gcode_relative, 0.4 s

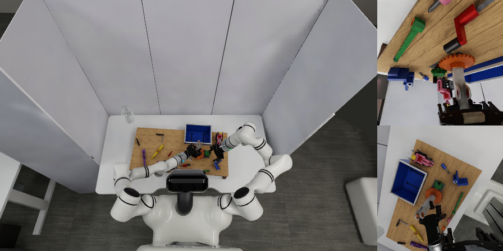R 294 -151 352, 3 35 -94, -91 -39 -17, 53. L 401 -77 192, 58 -68 -45, 76 65 0, 22. Camera -162 13 1510, 48 -2 -87, -1 -100 2

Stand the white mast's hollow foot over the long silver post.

T1 G91 G1 X0.0 Y0.0 Z0.0 A0.0 B0.0 C0.0 S53.1
T2 G91 G1 X0.2 Y-0.9 Z1.0 A0.4 B-0.4 C-0.2 S36.9
